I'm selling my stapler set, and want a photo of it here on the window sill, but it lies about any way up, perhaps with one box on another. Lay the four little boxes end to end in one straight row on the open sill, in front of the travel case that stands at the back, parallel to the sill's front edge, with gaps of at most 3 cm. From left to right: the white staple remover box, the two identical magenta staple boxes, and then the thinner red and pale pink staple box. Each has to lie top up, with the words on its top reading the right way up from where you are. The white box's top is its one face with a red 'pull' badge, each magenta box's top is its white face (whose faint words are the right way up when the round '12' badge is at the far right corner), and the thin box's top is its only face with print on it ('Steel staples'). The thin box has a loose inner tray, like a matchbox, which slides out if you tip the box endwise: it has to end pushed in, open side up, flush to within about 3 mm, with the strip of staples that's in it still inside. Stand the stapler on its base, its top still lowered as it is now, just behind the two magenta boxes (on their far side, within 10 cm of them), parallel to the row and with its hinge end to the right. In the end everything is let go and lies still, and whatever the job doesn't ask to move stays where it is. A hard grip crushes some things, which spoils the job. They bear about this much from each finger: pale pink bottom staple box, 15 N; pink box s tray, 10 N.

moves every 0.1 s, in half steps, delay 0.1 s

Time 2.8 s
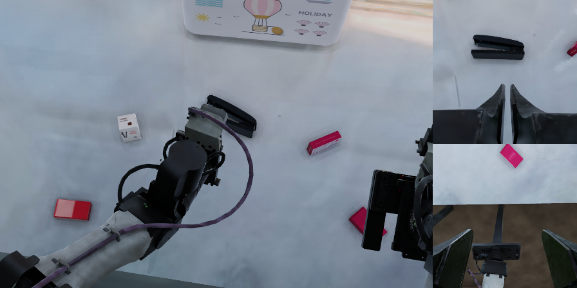C565 R563683297508589544598500482087 L497724352538537585592496461006

L537516529519498493500
L530506526518498495500
L528502524516498496500
L523498523514498496500
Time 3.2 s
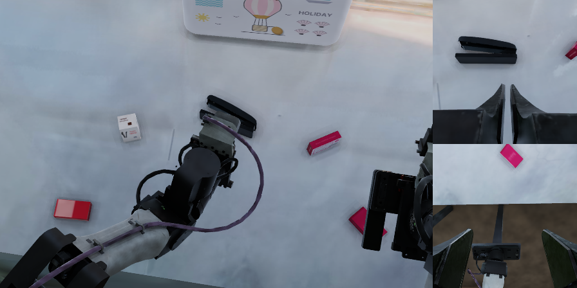C565 R563683297508589544598500482087 L504733354540533585591496459006

L519488521514498496500
L517482522514498496500
L517480522514498496500
L518486524514498498500
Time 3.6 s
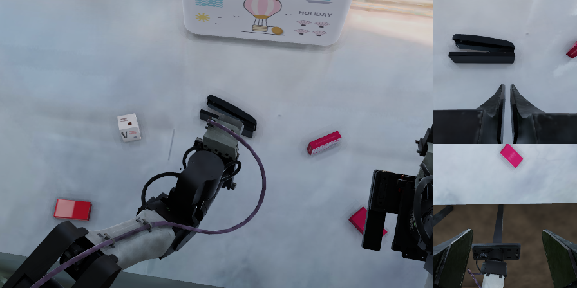C565 R563683297508589544598500482087 L505736355540533585591496459006

L520490523514498498500
L520490523514498498500
L518484524514498496500
L515476522514498496500
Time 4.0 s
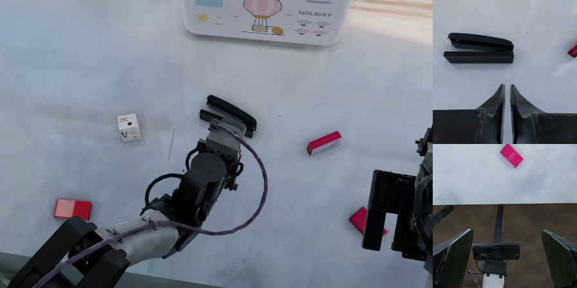C565 R563683297508589544598500482087 L506739355541532585591496458006

L513472520514498496500
L511470521514498496500
L511472519512498498500
L511476519512498498500
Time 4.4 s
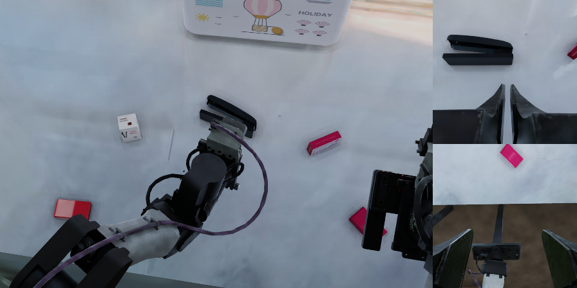C565 R563683297508589544598500482087 L507739356541531586591496458006

L508480515510498499500
L505488507
L501496504
hold
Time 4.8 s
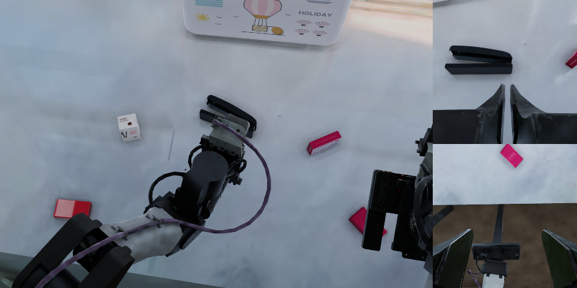C565 R563683297508589544598500482087 L508736358541526587591497458006

hold
hold
hold
L501512506498500500500
L502524514496500501500
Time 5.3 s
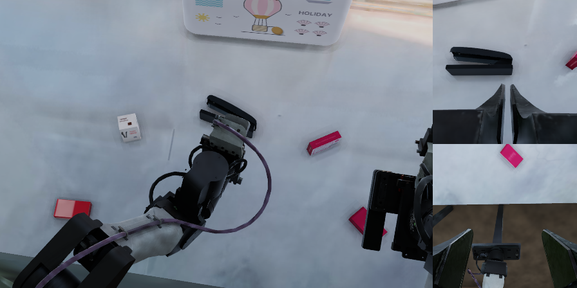C565 R563683297508589544598500482087 L508736358541526588591498458006

L506550527494498503500
L509568535493498505500
L508556527493498505500
L502550526492498503500
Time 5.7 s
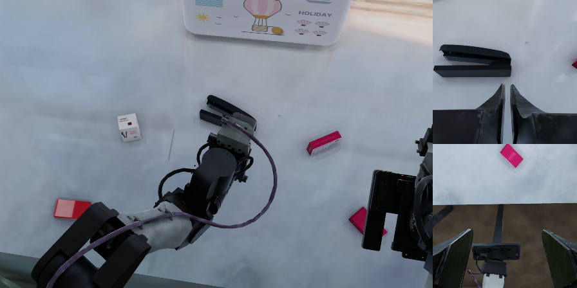C565 R563683297508589544598500482087 L511744362540529587591498458006

L500542528494498503500
L500540528494498503500
L495544519492498503500
L495532519492500503500
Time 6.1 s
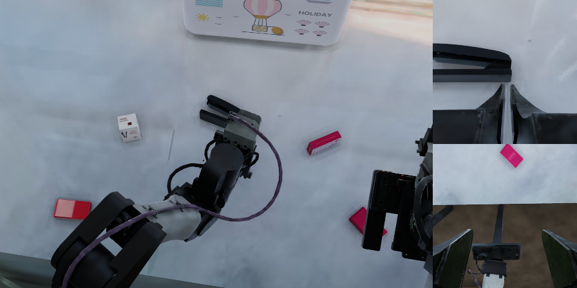C565 R563683297508589544598500482087 L513750366539531587591499459006

L499520524494500503500
L505514536494500503500
L508518539493500505500
L504524542491502505500
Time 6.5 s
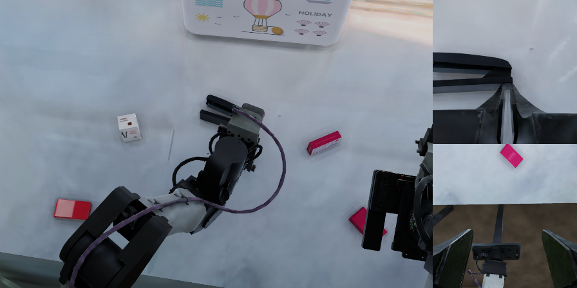C565 R563683297508589544598500482087 L515750371539529588592499460006

L502528542489502508500
L495530537489502508500
L492528531489502506500
L489520510487504508500
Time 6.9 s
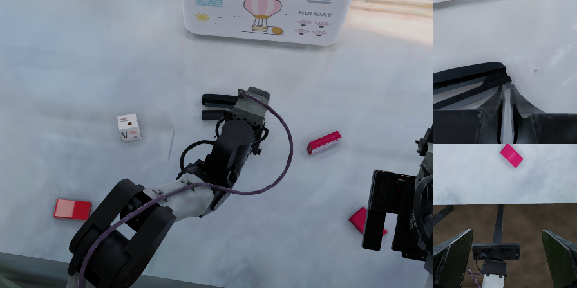C565 R563683297508589544598500482087 L517749379537528589592499462006

L489510492485504508500
L490484487487506508500
L491452491489506506500
L496422499494506501500
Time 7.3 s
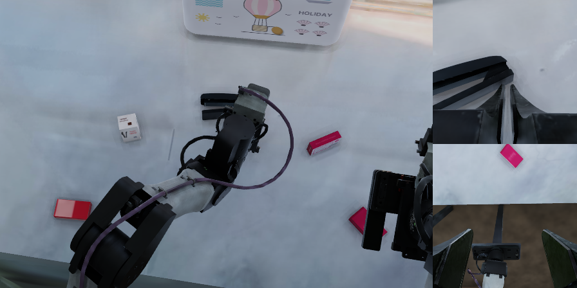C565 R563683297508589544598500482087 L516752379535533588593501463006

L501392508501506494500
L501396510505506491500
L499420506503506493500
L496450499499504496500
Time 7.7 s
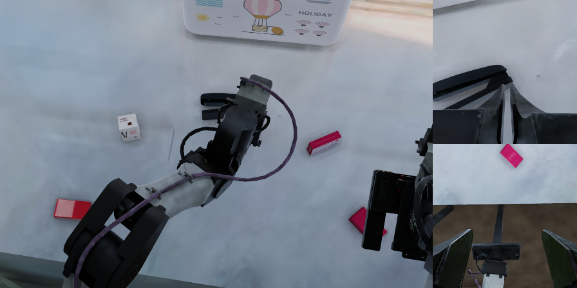C565 R563683297508589544598500482087 L517745380535533587593501462006

L495464497
L495462497500506498500
L497460496499506496500
L498460498501504496500
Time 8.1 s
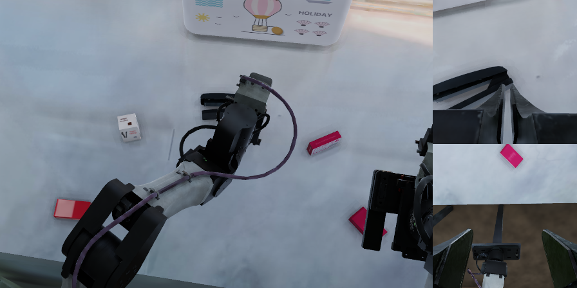C565 R563683297508589544598500482087 L516744380536534587592501462006

L498468498
L499486496
L499508496
L497518496
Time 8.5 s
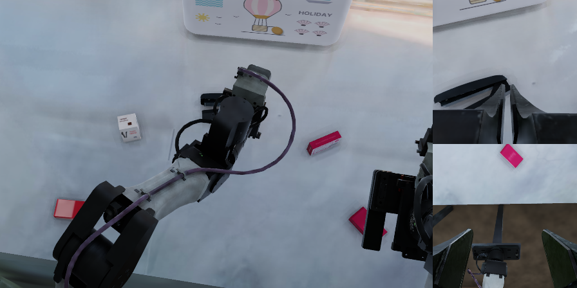C565 R563683297508589544598500482087 L516737381538531587592499461006

L497518496
L497516496
L497516496
L498514498
L498514498
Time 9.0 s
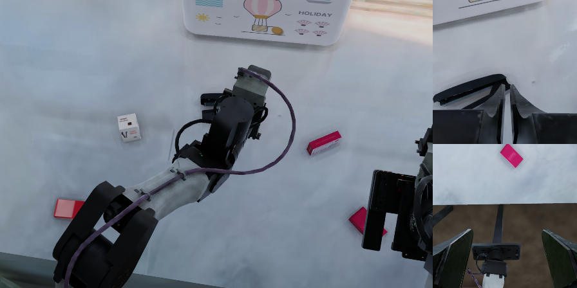C565 R563683297508589544598500482087 L516737381538531587592499460006

L498512498
L498512498
L498510500
L500506500
L500506502
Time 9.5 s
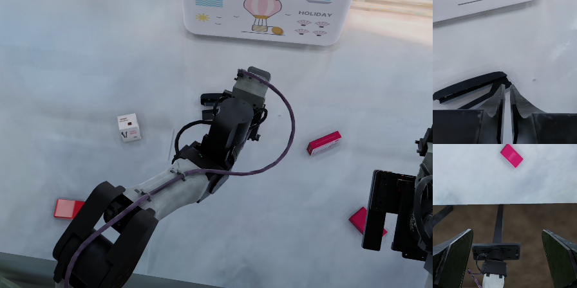C565 R563683297508589544598500482087 L516738380538532587592499460006

L500504502
L500504502
L500504502
L500504502
L500504502
L500504500
L500504502
L500504500
L500504500
L506506497498510500513
L511506494496520503513
L507506491497534505509
L498506488495546507500
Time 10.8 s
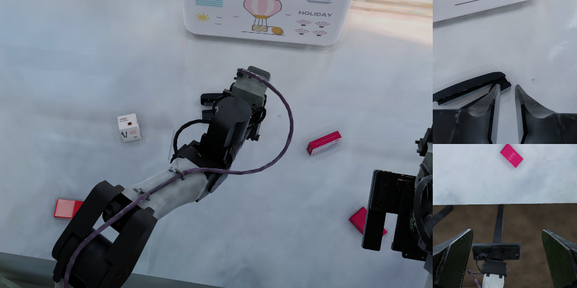C565 R563683297508589544598500482087 L516738380540532586591499458018

L488506484493554509500
L479502481494560511500
L477496477494562511500
L478490473494564511500
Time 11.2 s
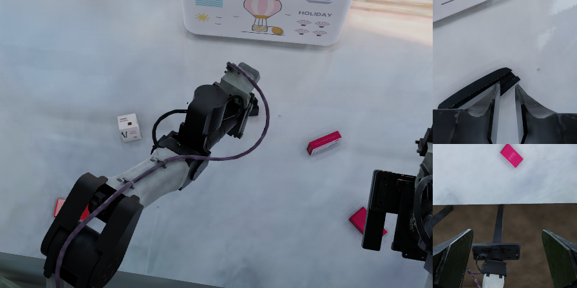C565 R563683297508589544598500482087 L512741382557537574579499439019

L478478477497560508500
L480464485499556506500
L482454490503558506500
L482458488501560506500
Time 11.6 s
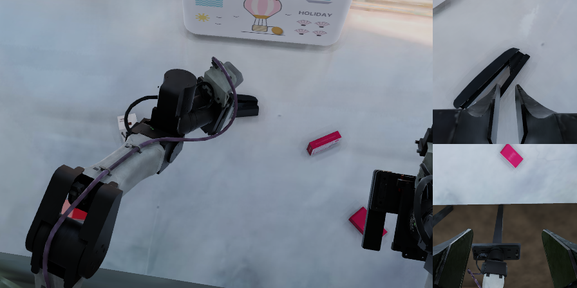C565 R563683297508589544598500482087 L505743381570542557563499423019

L481476479499562508500
L479500469493564509500
L478524459488564512500
L479530454483562510500
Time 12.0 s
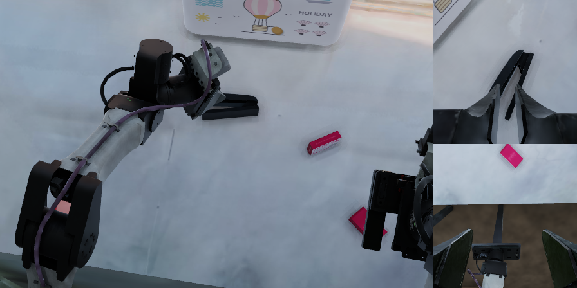C565 R563683297508589544598500482087 L500735385580542543546505411019

L487526451485550508500
L491520451487548506500
L495518452487546506500
L499514462488538502500
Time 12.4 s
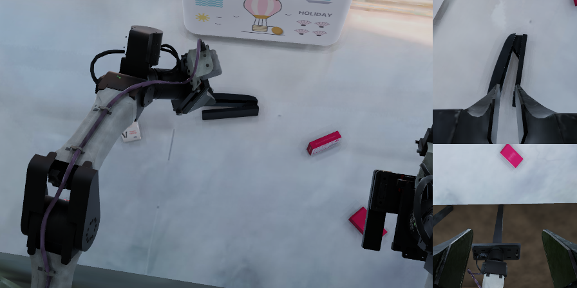C565 R563683297508589544598500482087 L497739384585547522522505403019

L499516462488528502500
L501516464486520500500
L507508477490514497500
L510504482492512497500
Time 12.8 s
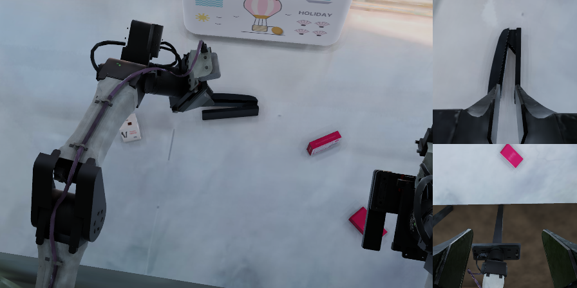C565 R563683297508589544598500482087 L496741384586550513512506401019

L507502479492510497500
L507500477492510497500
L505498475491508495500
L507498477491508495500
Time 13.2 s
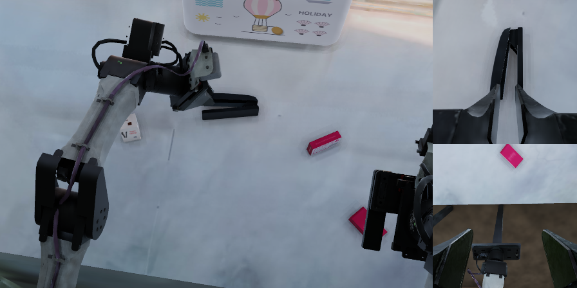C565 R563683297508589544598500482087 L496741385586550512510506401019

L507498477491508495500
L507498477491508495500
L505498479492506497500
L504500485494504499500
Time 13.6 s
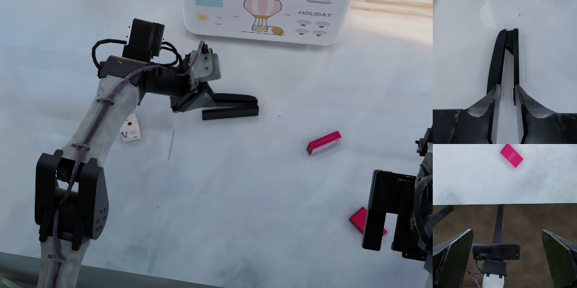C565 R563683297508589544598500482087 L497741383587549510509505400019

L503500490
L501502496
hold
hold
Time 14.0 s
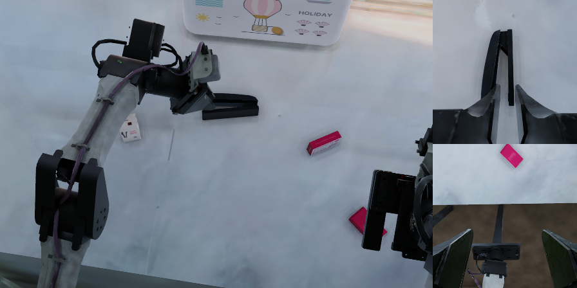C565 R563683297508589544598500482087 L497741382587549507507502400019

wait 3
L507500505502496500500
L511500508504492497500
L515514506502492500500
L515518504500494500500
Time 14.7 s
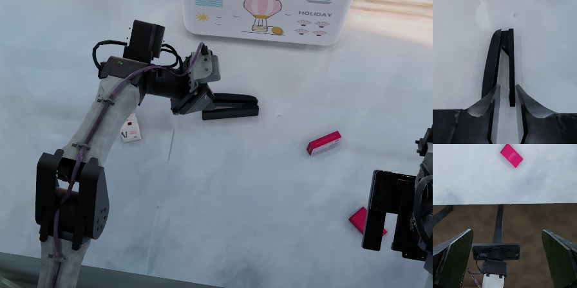C565 R563683297508589544598500482087 L497743382587548508508501400019

L517504506
L519506505504496501500
L514514502
L510516501498496502500
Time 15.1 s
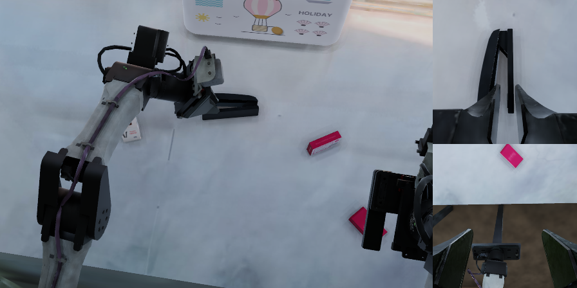C565 R563683297508589544598500482087 L499745382588548508508501400019

L508520501499496504500
L508524501499496504500
L510530503497496505500
L508528503497496505500
